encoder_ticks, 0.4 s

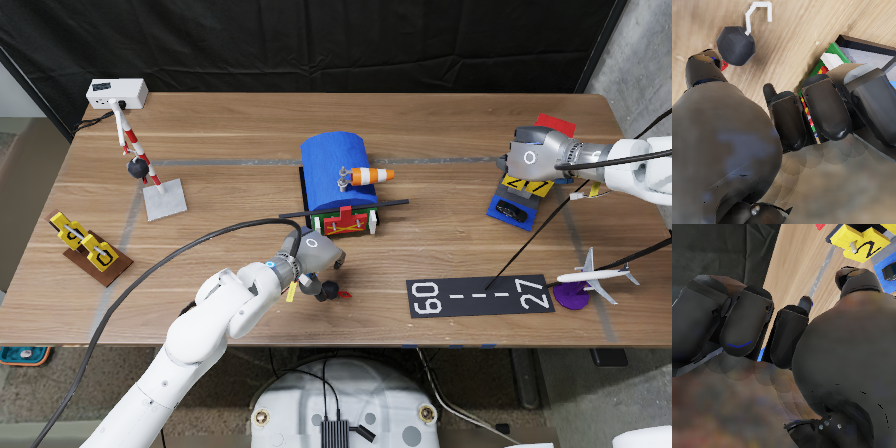R joints -52 -70 5 -110 -90 52 -4, 564 -337 221, 75 -41 -52, -49 -87 -3, 33, tips -82 -142 224, -78 -182 224, -38 -138 130, -17 -140 127, 0 -150 119. L joints 69 35 21 -130 68 -7 -36, 396 46 66, 7 2 -100, 93 -37 6, 54, tips -62 139 221, -62 204 221, -22 148 125, -2 150 121, 15 159 110. Camera 22 35 869, 53 -1 -85, -2 -100 0
1457,1253,2103,793,1027,2644,2005,33,-82,-142,224,-78,-182,224,-38,-138,130,-17,-140,127,0,-150,119,2828,2441,2287,571,2824,1966,1634,54,-62,139,221,-62,204,221,-22,148,125,-2,150,121,15,159,110

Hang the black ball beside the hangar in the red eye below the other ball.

1457,1253,2103,793,1027,2644,2005,35,-82,-142,224,-78,-182,224,-38,-138,130,-17,-140,127,0,-150,119,2829,2438,2289,576,2817,1965,1635,56,-62,140,221,-62,204,221,-22,148,125,-2,150,121,15,159,110
